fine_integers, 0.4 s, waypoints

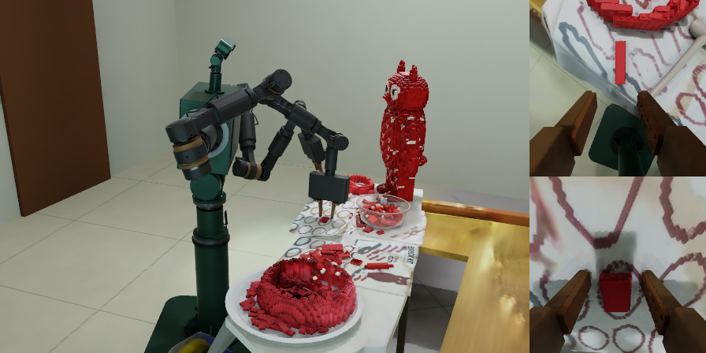R 434 -48 19, -5 -11 -99, 92 -39 0, 36. L 411 233 96, 31 13 -94, 37 -93 -1, 28. Base. Camera 333 -1842 816, -6 94 -34, 100 7 0
43372,-4817,1907,25590,16983,-1598,3631,41120,23326,9564,-29731,-5719,-5053,2837,0,0,0

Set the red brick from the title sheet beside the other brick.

43551,-4503,4987,25569,16954,-1573,3507,41121,23323,9562,-29729,-5738,-5044,2834,0,0,0
